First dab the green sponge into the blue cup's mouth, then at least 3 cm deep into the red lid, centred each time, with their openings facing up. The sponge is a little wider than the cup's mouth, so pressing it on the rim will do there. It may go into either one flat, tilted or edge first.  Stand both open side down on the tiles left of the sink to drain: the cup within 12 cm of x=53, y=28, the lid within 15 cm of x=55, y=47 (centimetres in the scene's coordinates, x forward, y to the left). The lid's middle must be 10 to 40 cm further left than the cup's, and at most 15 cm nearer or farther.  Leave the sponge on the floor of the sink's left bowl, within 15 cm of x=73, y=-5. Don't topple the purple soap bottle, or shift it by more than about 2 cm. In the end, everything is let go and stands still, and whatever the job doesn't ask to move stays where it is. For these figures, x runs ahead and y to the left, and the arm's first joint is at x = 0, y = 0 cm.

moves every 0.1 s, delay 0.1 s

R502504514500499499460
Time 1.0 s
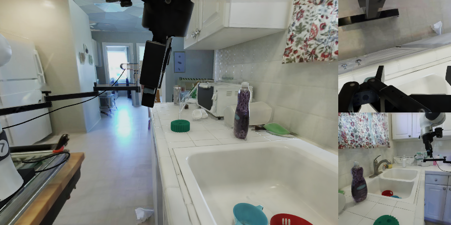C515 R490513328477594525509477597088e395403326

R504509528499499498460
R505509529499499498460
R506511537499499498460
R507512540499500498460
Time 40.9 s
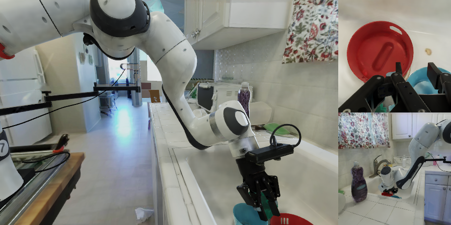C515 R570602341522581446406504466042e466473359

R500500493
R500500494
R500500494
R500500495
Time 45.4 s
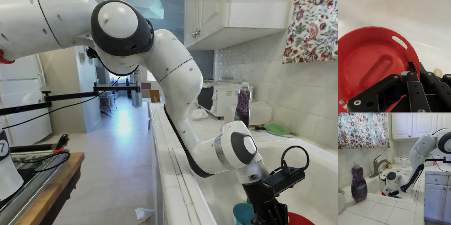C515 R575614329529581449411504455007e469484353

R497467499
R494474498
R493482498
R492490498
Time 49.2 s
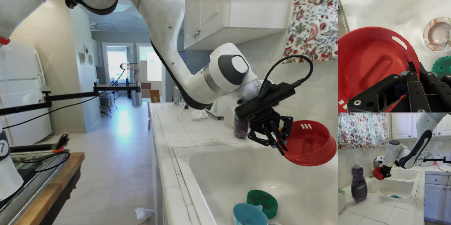C515 R581558355550582473419556519007e455442359

R467494534512512492493
R466495536512512492493
R465495537512513492493
R466495537512513491493
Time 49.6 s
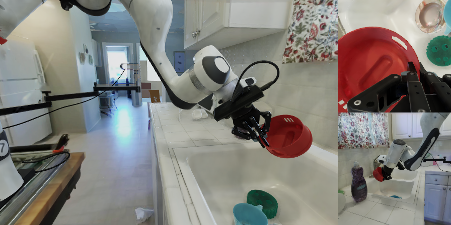C515 R573557366555580476428560534007e448440368

R467495538512513491493
R468496537511513491493
R470497537511512491493
R472499536510512490493
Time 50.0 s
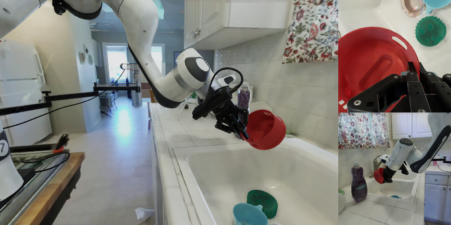C515 R563556379560578479438561550007e438439378

R474500536510512490493
R476501536510512490493
R477500537510512489493
R477500537510512489493
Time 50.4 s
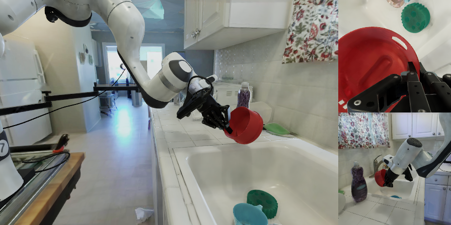C515 R554556391564575481450559563007e427441389

R477499536509512488493
R477499536509512488493
R478499537509512488493
R479498536509511488493
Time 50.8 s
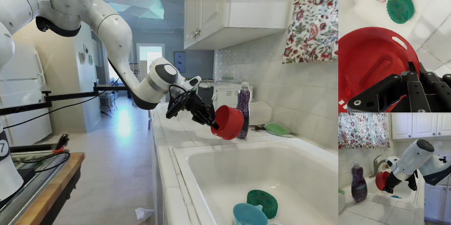C515 R545556403569570482464555575007e414446398

R479498535510513488493
R478498534510514487493
R483498527508513489493
R483498526508514488493
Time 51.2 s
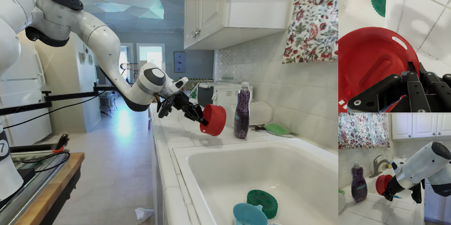C515 R537555415574565482478548585007e400453404

R484498525510515487493
R491498518507512489493
R492498518508513488493
R494498517509514487493
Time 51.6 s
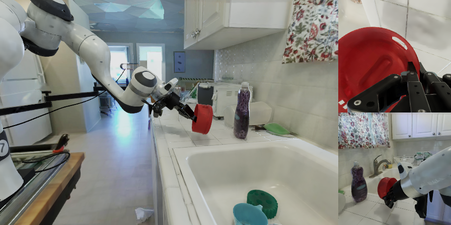C515 R531555422578560480493539592007e388460408

R496497514512517485493
R497498513512517484493
R499500509512517484493
R501501507512517484493
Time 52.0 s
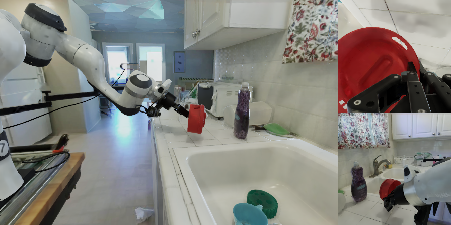C515 R528554425581553476512526596007e380469409

R502507504509513487493
R503510504506510490493
R503513503503507493493
R504511502502506495493
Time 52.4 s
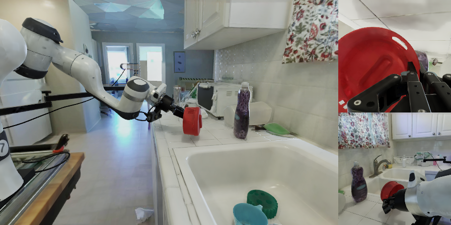C515 R528555426584547472526513596007e375479410

R503511502500504497493
R502512502500503499493e504511501
R501513502e505508501
R500513502
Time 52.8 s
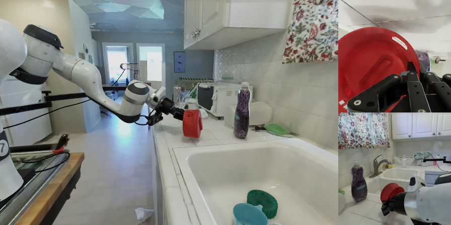C515 R528557426585544471528509595007e374484410

R500512502498502501493
R500512502498502501493
R500511501498502501493
R500511501497502501493
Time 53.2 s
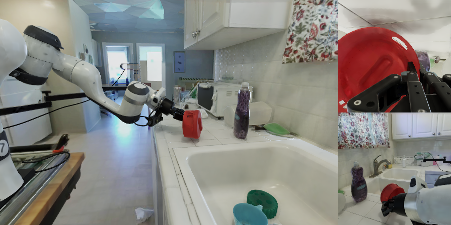C515 R528557427585543471529508595007e374485410

R500510500497502502493
R500509501498501502493e506501501
R502506501
R503504500
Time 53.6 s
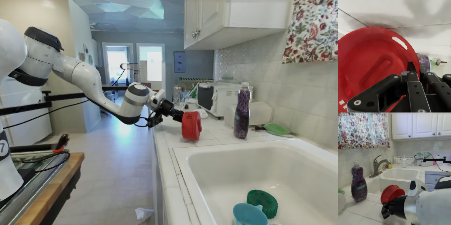C515 R528559427585543469530510595007e375486410

R502501500
hold
hold
R498500500
